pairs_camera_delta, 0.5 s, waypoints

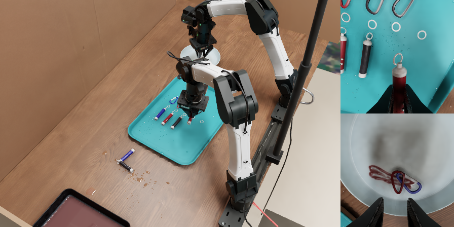R 139 -256 1621, 0 65 76, 92 -31 26, 27. L 81 5 1367, -2 62 78, 94 27 -18, 12. Camera 1120, 0 -66 -76

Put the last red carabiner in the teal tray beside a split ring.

R: position x=+4 y=-2 z=+13 rotation rx=-0.3 ry=+3.8 rz=+4.6 grip=+1 | L: position x=+7 y=+28 z=+19 rotation rx=-2.9 ry=+8.2 rz=+7.4 grip=-7
